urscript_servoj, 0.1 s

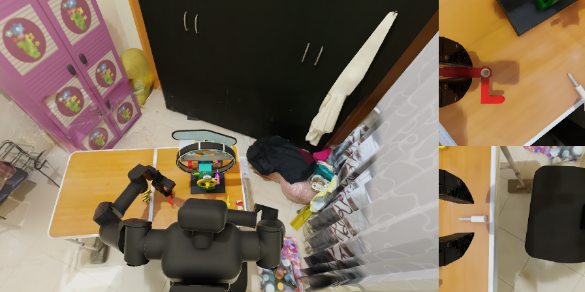R joints -33 -20 85 -107 68 -12 89, 207 51 87, 14 2 -99, -12 99 0, 44. L joints -27 46 -42 -81 -27 -13 -77, 389 260 80, -13 -23 -97, -86 50 -1, 16. Camera -142 -42 1521, 52 -1 -85, 2 -100 2
servoj([-0.5705, -0.3432, 1.4758, -1.8746, 1.1918, -0.2123, 1.5447]) # right
rq_move(148) # right
servoj([-0.4793, 0.7986, -0.7372, -1.4062, -0.4755, -0.2192, -1.3415]) # left
rq_move(217) # left

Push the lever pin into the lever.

servoj([-0.5704, -0.3400, 1.4813, -1.8516, 1.1977, -0.2166, 1.5210]) # right
rq_move(255) # left
